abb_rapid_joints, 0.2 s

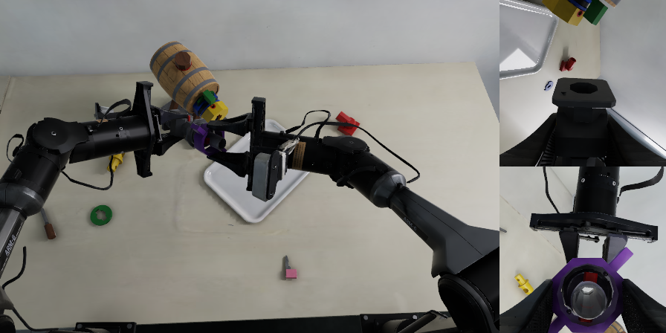R joints 27 97 -62 -72 -52 3, 313 48 323, 23 97 -8, 58 -7 81, 52. L joints -5 85 -66 -60 49 -37, 365 120 295, 49 -68 -54, 64 -13 76, 34. Camera 2 -4 857, 44 -1 -90, -3 -100 0
T_ROB_R: MoveAbsJ [27.3,96.5,-62.1,-72.4,-52.3,3.0], vmax, fine, tool0;
T_ROB_R: g_MoveTo 51.6;
T_ROB_L: MoveAbsJ [-4.8,85.4,-65.9,-59.7,48.6,-37.5], vmax, fine, tool0;
T_ROB_L: g_MoveTo 33.6;

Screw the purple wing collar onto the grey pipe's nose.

T_ROB_R: MoveAbsJ [27.4,98.0,-63.4,-72.2,-52.0,2.6], vmax, fine, tool0;
T_ROB_R: g_MoveTo 38.6;
T_ROB_L: g_MoveTo 20.5;
